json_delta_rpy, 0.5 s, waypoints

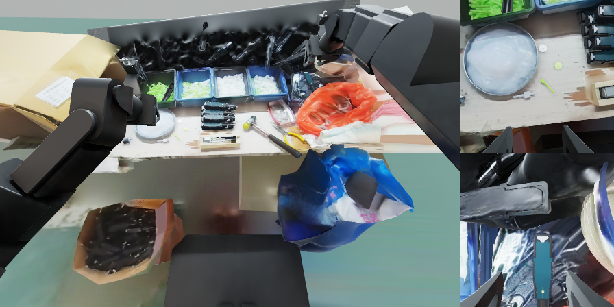R 828 -278 140, 37 5 -93, 12 -99 -1, 52. L 544 243 173, 50 -2 -86, -6 -100 -1, 39. Base. Camera 219 24 536, 50 0 -87, 0 -100 0

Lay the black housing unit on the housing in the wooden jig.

{"right": {"position": {"x": -6.3, "y": -0.7, "z": -28.2}, "rotation": {"roll": 1.7, "pitch": -4.4, "yaw": -0.7}, "grip": 0.51}, "left": {"position": {"x": 0.5, "y": -1.2, "z": -0.1}, "rotation": {"roll": -0.2, "pitch": -0.5, "yaw": -0.1}, "grip": 0.40}, "base": {"forward": -0.3, "left": 0.1, "turn_left": 0.0}}
